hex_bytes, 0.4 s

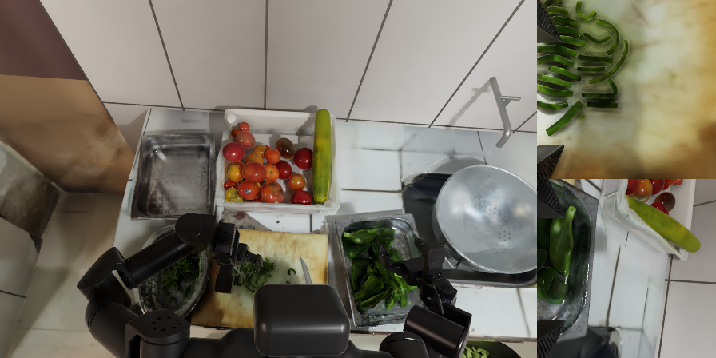R 409 1036 349, -15 56 82, 98 -2 19, 103. L -68 1182 308, 14 99 -2, -98 14 11, 103. Camera 1186, 1 88 48, 100 -2 0

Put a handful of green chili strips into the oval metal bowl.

8008008008008008000008097A07EF800800800000
